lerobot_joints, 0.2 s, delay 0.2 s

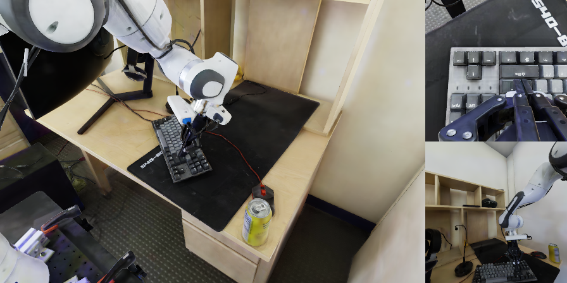R joints -15 38 9 -102 6 114 21, 535 -21 51, -41 24 -88, 54 84 -2, 4. Camera 88 -469 629, 62 45 -64, 58 -81 0
{"j1.pos": -14.6, "j2.pos": 38.3, "j3.pos": 8.6, "j4.pos": -101.7, "j5.pos": 5.8, "j6.pos": 114.4, "j7.pos": 21.0, "grip.pos": 4}

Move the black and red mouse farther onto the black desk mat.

{"j1.pos": -17.6, "j2.pos": 34.2, "j3.pos": 7.6, "j4.pos": -97.1, "j5.pos": -2.7, "j6.pos": 107.3, "j7.pos": 4.5, "grip.pos": 73}
